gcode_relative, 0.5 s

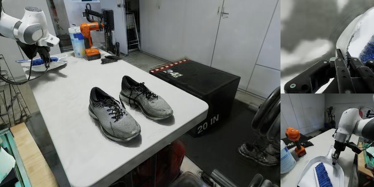R 376 489 57, 1 38 -92, -3 92 38, 8. Camera 145 -606 436, 57 63 -53, 73 -68 -3

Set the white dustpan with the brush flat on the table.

G91 G1 X-0.1 Y0.0 Z0.8 A0.0 B0.0 C0.0 S0.0
